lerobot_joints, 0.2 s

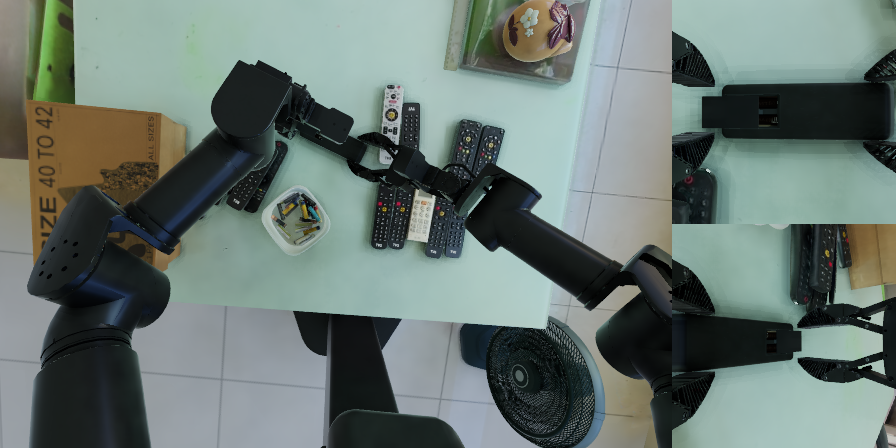R joints -42 -25 92 -64 -42 -6 11, 405 66 22, 28 77 -57, 94 -34 0, 51. L joints -44 33 -68 -71 -32 16 -68, 461 215 32, 0 0 -100, -94 34 0, 42. Camera 330 112 788, -13 -2 -99, 10 -100 0
{"right_j1.pos": -41.5, "right_j2.pos": -24.7, "right_j3.pos": 92.2, "right_j4.pos": -64.2, "right_j5.pos": -41.6, "right_j6.pos": -6.1, "right_j7.pos": 11.0, "right_grip.pos": 49, "left_j1.pos": -43.9, "left_j2.pos": 32.8, "left_j3.pos": -68.0, "left_j4.pos": -70.8, "left_j5.pos": -31.9, "left_j6.pos": 15.9, "left_j7.pos": -67.9, "left_grip.pos": 39}

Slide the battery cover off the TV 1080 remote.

{"right_j1.pos": -41.5, "right_j2.pos": -24.7, "right_j3.pos": 92.2, "right_j4.pos": -64.2, "right_j5.pos": -41.6, "right_j6.pos": -6.1, "right_j7.pos": 11.0, "right_grip.pos": 9, "left_j1.pos": -43.8, "left_j2.pos": 32.5, "left_j3.pos": -68.2, "left_j4.pos": -69.9, "left_j5.pos": -31.8, "left_j6.pos": 15.4, "left_j7.pos": -67.3, "left_grip.pos": 40}
